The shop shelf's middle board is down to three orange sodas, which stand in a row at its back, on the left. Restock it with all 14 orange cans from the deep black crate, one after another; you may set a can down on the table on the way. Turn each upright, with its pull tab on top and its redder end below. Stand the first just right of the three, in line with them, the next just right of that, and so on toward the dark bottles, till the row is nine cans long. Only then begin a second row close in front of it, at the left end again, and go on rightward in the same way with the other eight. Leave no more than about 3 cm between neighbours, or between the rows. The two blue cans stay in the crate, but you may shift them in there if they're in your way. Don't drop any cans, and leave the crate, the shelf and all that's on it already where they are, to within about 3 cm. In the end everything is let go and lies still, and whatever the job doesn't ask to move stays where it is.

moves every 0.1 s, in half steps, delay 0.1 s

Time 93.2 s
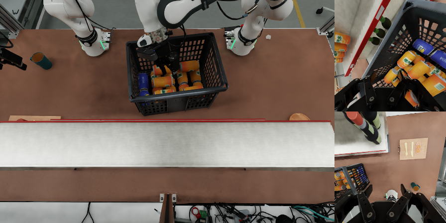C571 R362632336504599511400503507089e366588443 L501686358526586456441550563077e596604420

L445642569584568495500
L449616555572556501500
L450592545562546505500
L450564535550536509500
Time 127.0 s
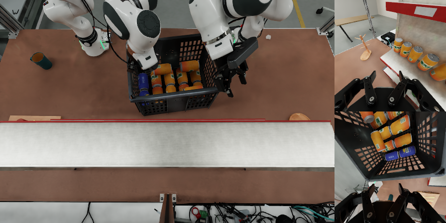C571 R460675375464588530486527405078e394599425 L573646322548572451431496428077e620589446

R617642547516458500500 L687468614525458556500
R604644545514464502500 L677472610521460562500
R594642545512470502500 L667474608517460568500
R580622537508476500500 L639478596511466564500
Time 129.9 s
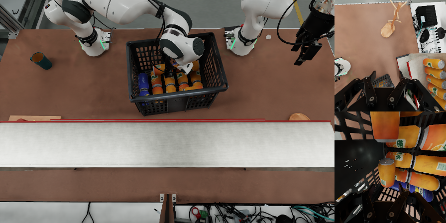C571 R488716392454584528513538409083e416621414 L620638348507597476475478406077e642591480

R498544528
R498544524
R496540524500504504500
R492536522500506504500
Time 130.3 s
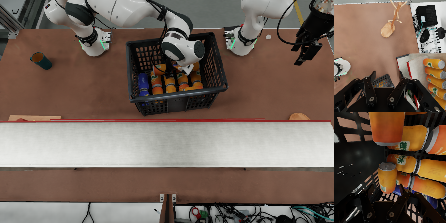C571 R489722395453583530514540410083e418623414 L620638348507597476475478406077e642591480

R490534522498506504500
R490534520498506502500
R488534520496506502500
R488532520496506502500
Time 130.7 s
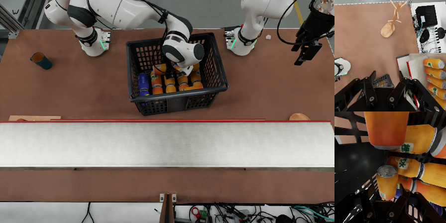C571 R489726397453583531514541410083e419624413 L620638348507597476475478406077e642591480

R486532520496506502500
R486524516496506504500
R488516512496506504500
R488510508496506504500
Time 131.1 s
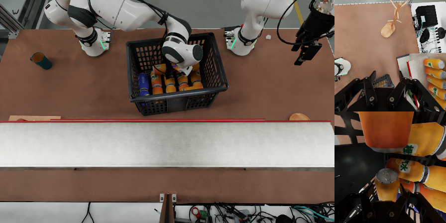C571 R489730399453583531514541410083e419625413 L620639349507597476475478406077e642591480

R490506506496506502500
R490506504496506502500
R490506504496506502500
R490504504496504502460
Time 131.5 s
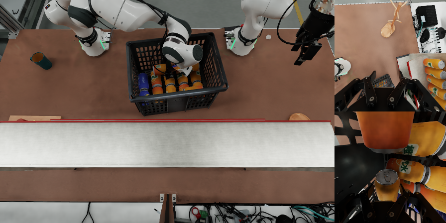C571 R489731399453583531513541410083e419625413 L620639349507597476475478406077e642591480

R490500502498502502460
R492496500498502500460
R492494500498500500460
R492494500500500500460
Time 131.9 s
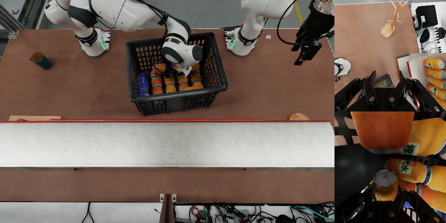C571 R488732400453583530512540409067e419625413 L620639349507597476475478406077e642591480

R492494500500500500460
R496494500
R498494500
R500494500
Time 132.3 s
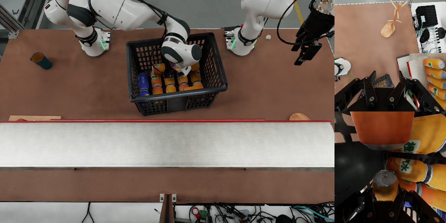C571 R487732400452583530512539409067e418624413 L620639349507597476475478406077e642591480

R502494500
R504494502
R504494502
R504494502
R504496504
R504498504
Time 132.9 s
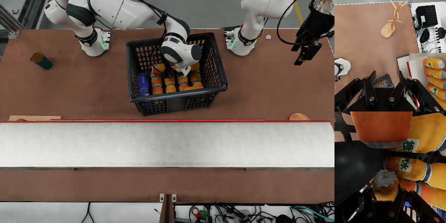C571 R487731399452583530511539409067e418623413 L620639349507597476475478406077e642591480

R502498504
R502500504
R502500504
R502500504
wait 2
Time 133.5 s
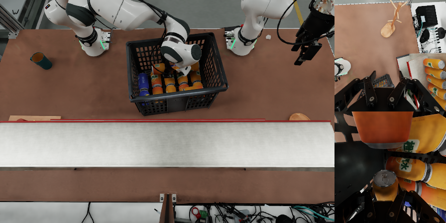C571 R487731400453583530512540409067e418623414 L620638349507597476475478406077e642591480

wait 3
R500486494
R500470486
R500446474
R500426466
R501390448
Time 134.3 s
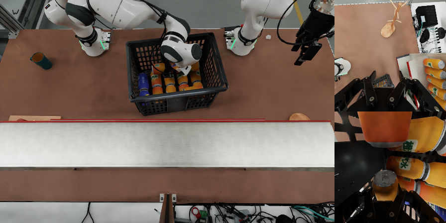C571 R487728398453583530512540409067e418623414 L620639348507597476475479406077e642591480

R503364434498504500490
R499346416488512494490
R497338404478520488490
R487338392468530480490
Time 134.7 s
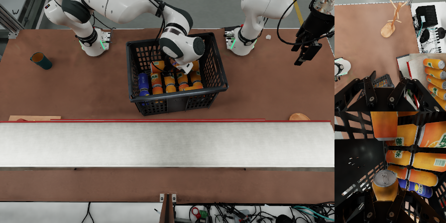C571 R488706386456586528510535407067e414618415 L620638348507597476475479406077e642591480

R477340386460538476490
R469348378452546471490
R467360372448552467490
R459376366444556461490
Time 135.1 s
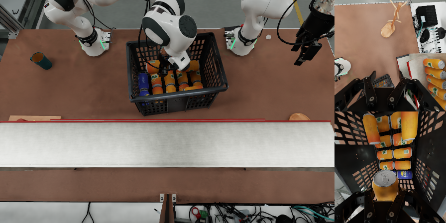C571 R486684370472594518498518402067e405608419 L620638348507597476475479406077e642591480

R453386363444558457490
R446400357443558451490
R440408351443558445490
R436424347445556441490
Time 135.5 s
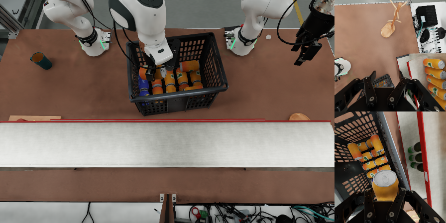C571 R483665348499600494473494404067e391596428 L620638348507597476475479406077e642591480

R434438343447554439490
R434456347451552439490
R438468351453550437490
R446480361457546438490
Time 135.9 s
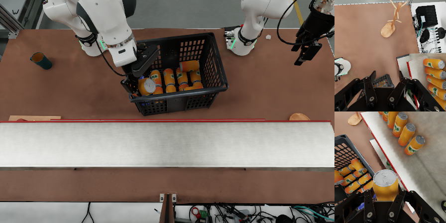C571 R474655322526590465446483418067e382590438 L620638348507597476475479406077e642591480

R451484369459542440490
R459486380463538444490
R467486388465536446490
R479494378465534446490
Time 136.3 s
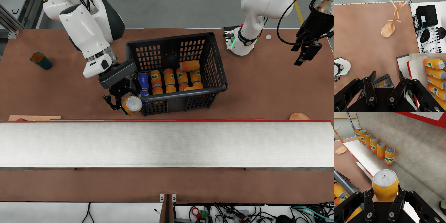C571 R466653302540570440426486435067e379590437 L620638348507597476475479406077e642591480

R489502364465532444490
R511512362470526454490
R529520364476518464490
R553516383484510476490
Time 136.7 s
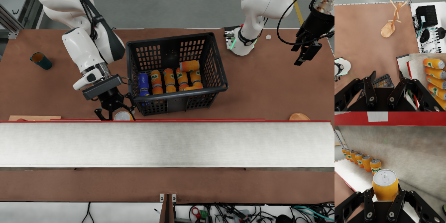C571 R460655286543549424414496449067e382594427 L620638348507597476475479406077e642591480

R571506399490504484490
R575498415492502488490
R573494427494500492490
R567498435494500494490
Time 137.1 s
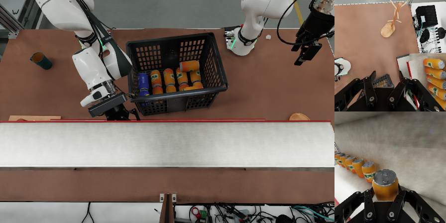C571 R466660272543544421413499452067e388603414 L620638348507597476475479406077e642591480

R561504439
R557510441
R555514441
R551514445
